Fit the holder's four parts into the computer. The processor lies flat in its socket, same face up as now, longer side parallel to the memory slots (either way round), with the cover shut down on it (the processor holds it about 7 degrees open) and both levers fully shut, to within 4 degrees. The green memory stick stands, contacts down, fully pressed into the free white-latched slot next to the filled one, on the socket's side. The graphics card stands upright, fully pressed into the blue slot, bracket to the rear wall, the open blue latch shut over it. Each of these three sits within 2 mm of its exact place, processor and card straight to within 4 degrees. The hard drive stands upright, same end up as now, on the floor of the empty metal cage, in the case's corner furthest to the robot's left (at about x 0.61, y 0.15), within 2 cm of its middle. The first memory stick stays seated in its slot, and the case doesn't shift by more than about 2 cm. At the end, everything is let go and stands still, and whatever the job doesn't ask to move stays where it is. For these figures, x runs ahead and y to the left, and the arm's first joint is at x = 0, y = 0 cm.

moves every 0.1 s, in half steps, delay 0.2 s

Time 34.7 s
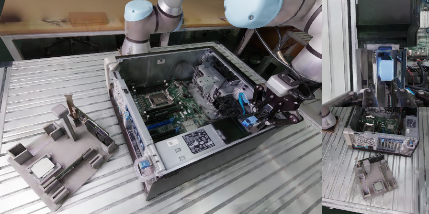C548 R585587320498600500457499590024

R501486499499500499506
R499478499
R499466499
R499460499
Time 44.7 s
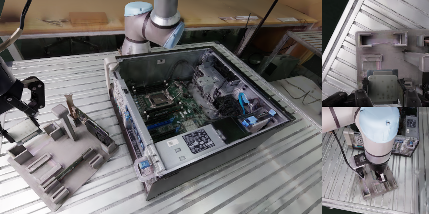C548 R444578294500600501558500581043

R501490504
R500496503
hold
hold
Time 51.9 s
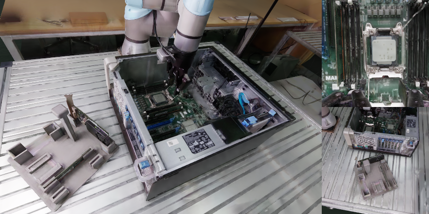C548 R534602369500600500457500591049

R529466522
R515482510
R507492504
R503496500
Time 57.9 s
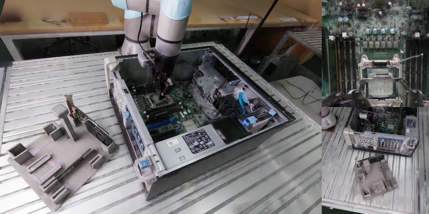C548 R515610362500600500458500591049

R494508497
R494508497
R496508496
R497508497
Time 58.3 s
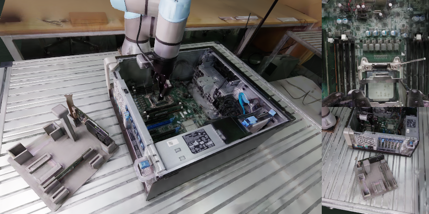C548 R515611362500600500458500591049

R497508497
R497508497
R497508497
R497506497
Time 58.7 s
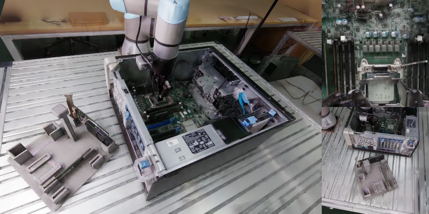C548 R514612361500600500458500591049

R497506497
R499506499
R499508499
R500508500
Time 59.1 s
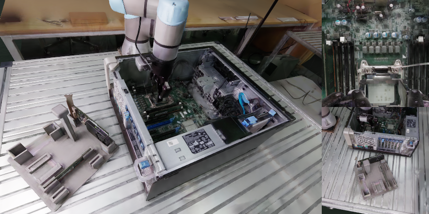C548 R514613361500600500458500591049

R500506500
R500504500
hold
hold
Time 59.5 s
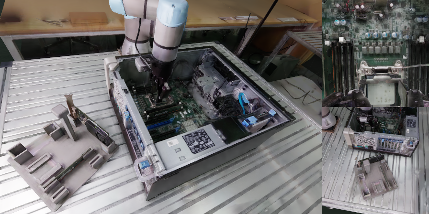C548 R514614361500600500458500591049

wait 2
R492480491
R475436483
R458388477
R454374478
R463396485
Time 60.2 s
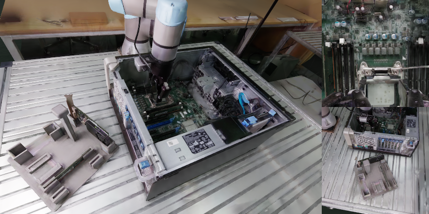C548 R512611360500600500457500591049

R475428491
R487458496
R494478497
R497488497
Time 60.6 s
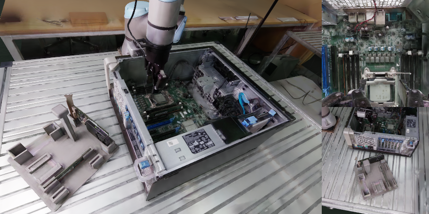C548 R508599359500600500458500591049

R499494499
R499496499
hold
hold
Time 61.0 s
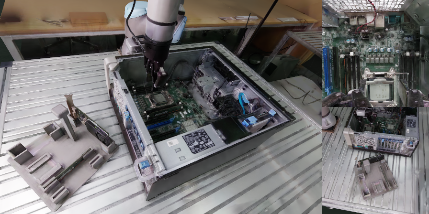C548 R508598358500600500458500591049

hold
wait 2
R490502496501500499518
R479502490501500499518
R472502485501500499518
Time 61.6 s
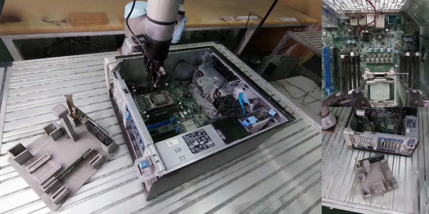C548 R507597358500600500457500591049

R465500484500500500518
R462500481500500500508
R462500481
R463508483
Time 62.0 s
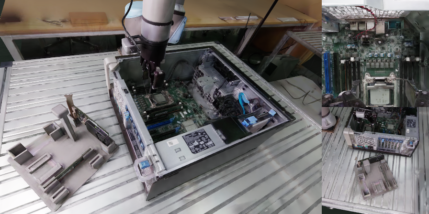C548 R504598357500600500457500591067

R468518484
R473522487
R482532493
R492540497
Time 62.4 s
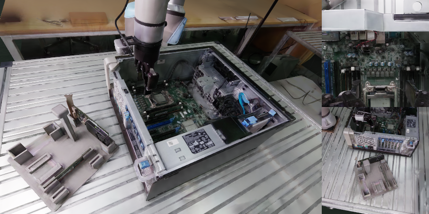C548 R500598354500600500457500591068

R497538500
R510532507
R520524512
R531512517
